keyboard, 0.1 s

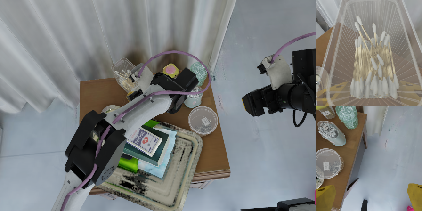R 269 637 316, -21 85 48, 92 0 40, 86. L -77 773 406, -58 59 56, 71 3 70, 57. Camera 847, -2 91 41, 100 2 0

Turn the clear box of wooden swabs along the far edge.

R> x1 L> a10 r9 s1 e4 x4
